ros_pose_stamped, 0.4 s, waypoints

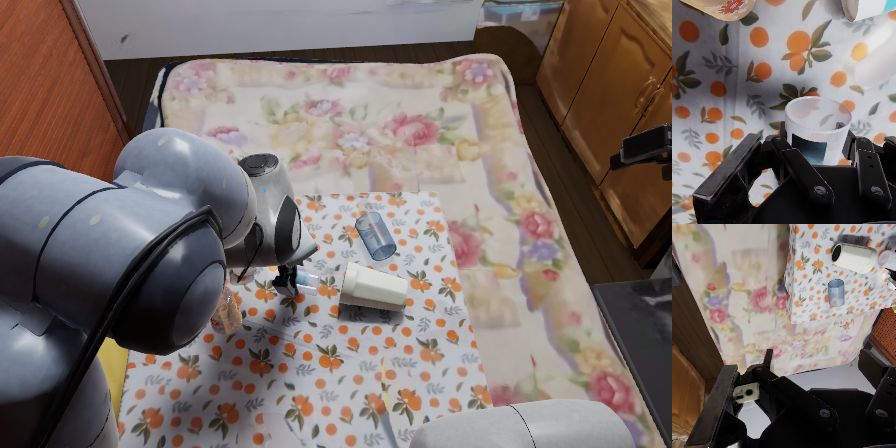R 325 -494 457, 46 24 -85, 2 96 28, 88. L 438 4 63, -1 -11 -99, 96 -28 2, 55. Camera -127 -25 958, 62 -6 -78, -10 -100 0
right_pose: {position: {x: 0.3255, y: -0.4940, z: 0.4575}, orientation: {x: 0.043, y: 0.962, z: 0.138, w: 0.233}}
right_gripper: {position: 0.0880}
left_pose: {position: {x: 0.4384, y: 0.0044, z: 0.0629}, orientation: {x: 0.798, y: 0.600, z: -0.040, w: 0.042}}
left_gripper: {position: 0.0546}

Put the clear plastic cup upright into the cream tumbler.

right_pose: {position: {x: 0.3255, y: -0.4939, z: 0.4575}, orientation: {x: 0.043, y: 0.962, z: 0.138, w: 0.233}}
left_pose: {position: {x: 0.4552, y: -0.0224, z: 0.0491}, orientation: {x: 0.799, y: 0.595, z: -0.064, w: 0.049}}
left_gripper: {position: 0.0143}
